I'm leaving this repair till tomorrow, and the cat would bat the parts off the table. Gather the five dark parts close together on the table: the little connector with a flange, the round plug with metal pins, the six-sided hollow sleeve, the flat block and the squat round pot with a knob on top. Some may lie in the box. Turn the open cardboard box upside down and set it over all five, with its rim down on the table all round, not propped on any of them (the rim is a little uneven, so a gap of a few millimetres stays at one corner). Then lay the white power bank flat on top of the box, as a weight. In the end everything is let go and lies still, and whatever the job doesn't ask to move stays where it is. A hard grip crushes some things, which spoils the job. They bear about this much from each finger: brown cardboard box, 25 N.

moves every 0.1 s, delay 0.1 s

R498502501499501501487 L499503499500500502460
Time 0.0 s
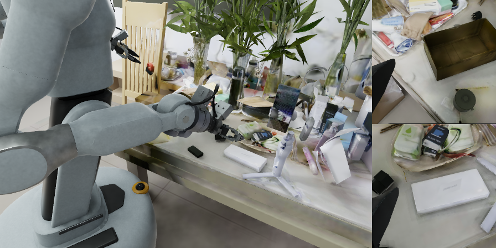C533 R539619426564557551563500422099e417569336 L446587526579558519524498403098e317540456

R496504502498501503487 L499506497499500504460
R491507506496502506490e511503497 L499512492498500508460
R489509508495504508500e515505499 L499517489498501511471e493490528
R483512512493504511500 L498522485497501514483e494490539
R480515514492505513500 L495528482496501518492
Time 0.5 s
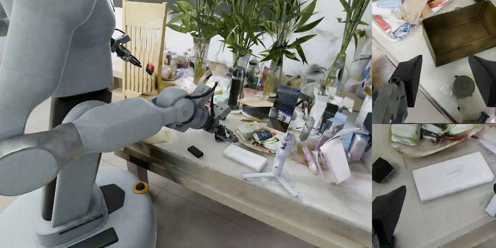C533 R535623428560566544558502418086e424570335 L445594524570569517526498403046e317537465

R476521511487504514500e613488463 L497528481496501518500
R469526513486503516500e596493491 L493531480496502520500
R470527512487500514500e570498508 L492531481496503518500e533457598
R473524515490498510500 L494529484498503516500
R482516511495498506500 L495521490499502511500
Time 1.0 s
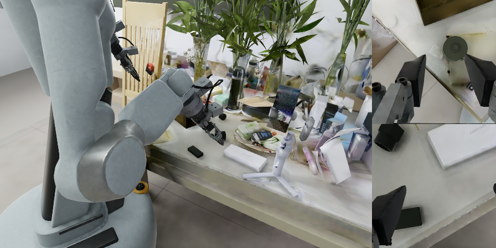C533 R522634434544586526552500414086e462568327 L442610514543590511525500403041e324514513

R481516512497497505500e519500509 L498517491499505506500e529480540
R479520511496495504500e520499509 L496520490499506505500e536471544
R477522512496494504500 L493523489499507507500
R477523512496494505500 L493527486499511504500
R476523514496494505500e517501513 L495530487501515501500
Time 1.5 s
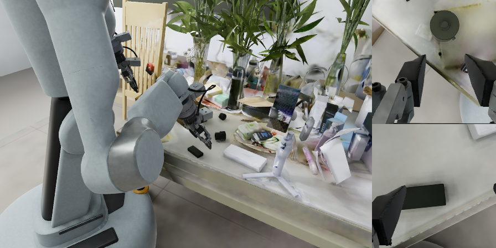C533 R511643440534591524558500419086e469569332 L442619508537593504512500401041e340506533

R484515509498496503500e522496507 L492523491500510501500e567463537
R492509504499497501500 L497523487498509499500e596451549
R495507501498498500500 L496525494501515498500e616444555
R495505502e517495503 L489527496501513500500e608449548
R497502503e523491501 L489530494502515500500e617455548
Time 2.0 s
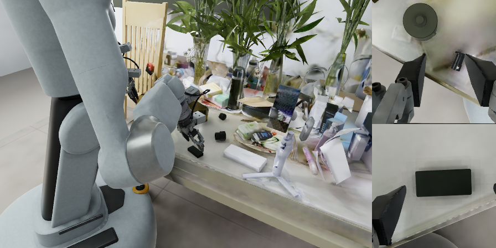C533 R506648443530593523562500421086e474569335 L441628502537593497496498400041e349506538

R502500499 L491532492502517499500e624460547
L491532490501517499500e628463545
Re518491499 L493525492501514499500e624463542
Re524488500 L493522495501513500500e624464539
R503499499 L493520498502512500500e621466535
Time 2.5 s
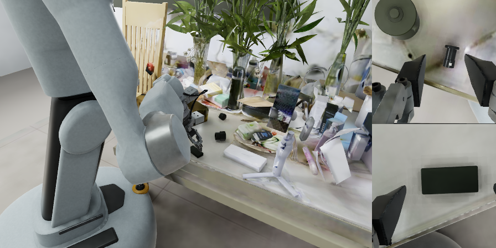C533 R506648443530592523562499422086e483566336 L439638495538592490480498402041e362506544

L491518504503511500500e613467529
Re519490501 L486515516506510502500e595468521
Re523487502 L484513528508508502500e566473511
R503500499 L490509522505506501500e533486503
L496507504501504501500
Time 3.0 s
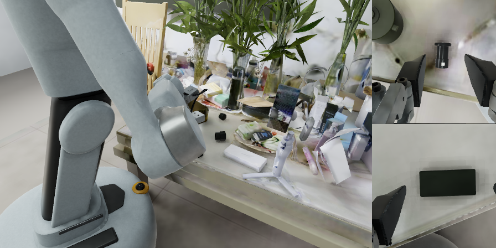C533 R506648443530592523562499422086e489563336 L438644495537592487468500405041e389501551

L499506498500503500500
Re518489502 L499505498500503500500
Re517489502 L499503499
R503500499
hold
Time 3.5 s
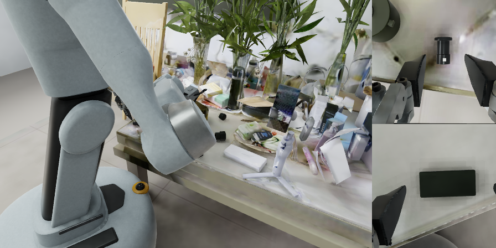C533 R506648443530592523562499422086e492561337 L437646495536592486464500407041e393501551

hold
hold
hold
hold
hold
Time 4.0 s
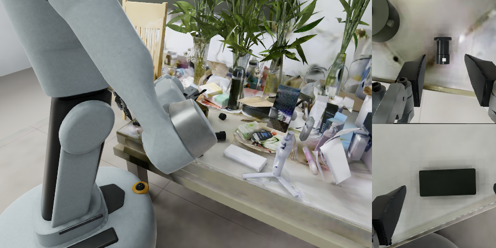C533 R506649443530593523562499422086e493560337 L437646495536592486464500407041e393501551

hold
hold
R500503500500499501500 L502504500
R500506500 L503508499
R501508500 L504511500
R500509501 L503512500
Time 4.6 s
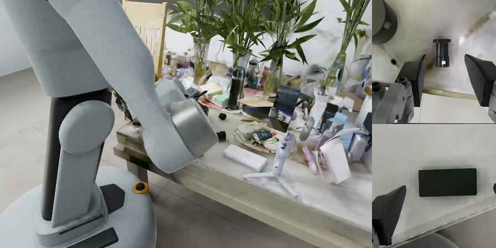C533 R506650443529593523563500422086e494560337 L438648494536592486464500407041e395503551

R500508502e508496504 L503511501
R499506502501499500500e510495504 L502509501
R500504502 L502507501
R500504499 L501505500
R500504501 L501505500
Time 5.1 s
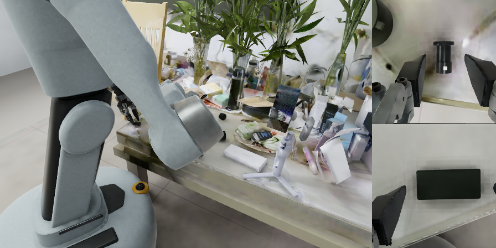C533 R506653443529593524563500423086e496559338 L439652494536592486464500407041e399507551

R500504502 L501506500
R500505502e505498505 L501506501e499507499
R499503503e505498504 L501504501e497504500
R499501502
R499500502
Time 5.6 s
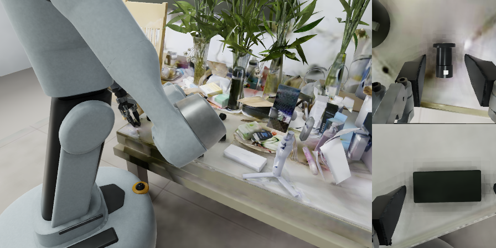C533 R507655443529593524563500422086e497558339 L440654494536592486464500407041e399509550

R498499502
R498499502
R499499502
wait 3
L500500500500500500460
L500500500500500500460
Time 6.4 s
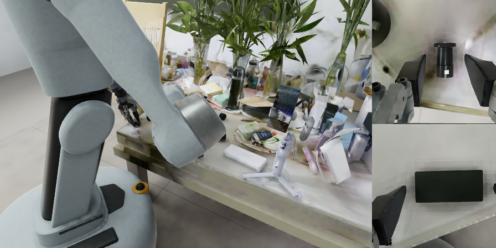C533 R506655444529593524563500423086e497559339 L439655494536592486464500407030e399509550

L500500500500500500470
L500500500500500500482
L500500500500500500482
L500500500500500500482
L500494500
L500488500
L503475499
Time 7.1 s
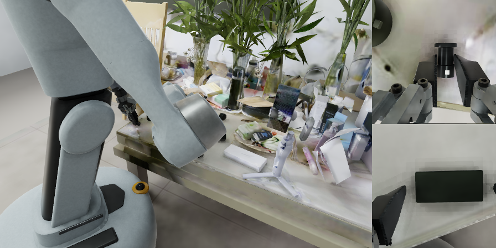C533 R506655444529593524563500423086e497559339 L439653494536592486464500407019e397507551

L505466497
L519464494500501499490
L529467491e489484500
L537477491499502499490e502494500
L539486492
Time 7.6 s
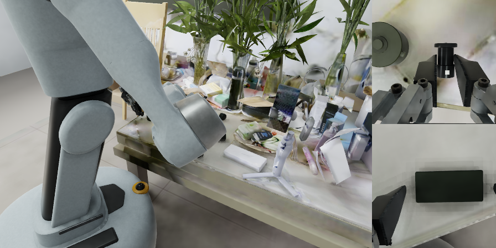C533 R506655444529593524563500423086e497559339 L446639493535592486463500407019e393499551

L539492494500502499490
L525495497
L524496497
L529496496500501500490
L540494494e521505498
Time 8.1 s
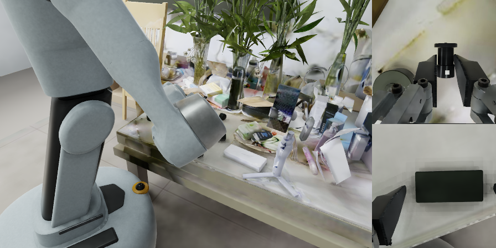C533 R506655444529593524563500423086e497559339 L461636490535592485462500408019e402499551

L526497498e511505498
L526497497500502499490
L529497495
L539494495
L526496497
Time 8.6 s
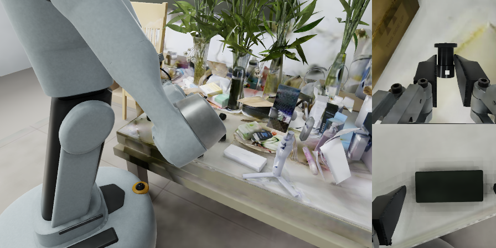C533 R506655444529593524563500423086e497559339 L477634487536592484459500409019e411501549

L526496497501501500490
L530497496e516506495
L541494495500502499490e519507494
L526497498
L526497498
